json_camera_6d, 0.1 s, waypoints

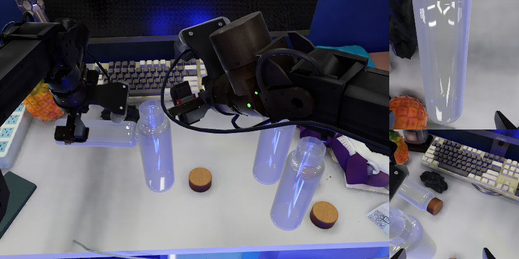R 10 -61 565, -41 -11 90, 86 -37 35, 62. L -231 -25 721, -6 41 91, -3 91 -41, 82. Camera 625, 0 -69 -72
{"right": {"position": [0.010, -0.061, 0.565], "rotation": [-0.297, -0.920, -0.254, 0.860, -0.374, 0.348], "gripper": 0.062}, "left": {"position": [-0.231, -0.025, 0.721], "rotation": [0.997, 0.057, 0.043, -0.034, 0.911, -0.411], "gripper": 0.082}}

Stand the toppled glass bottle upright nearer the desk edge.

{"right": {"position": [0.010, -0.061, 0.565], "rotation": [-0.299, -0.920, -0.253, 0.861, -0.375, 0.345], "gripper": 0.064}, "left": {"position": [-0.234, -0.009, 0.774], "rotation": [0.997, 0.059, 0.043, -0.037, 0.910, -0.413], "gripper": 0.082}}
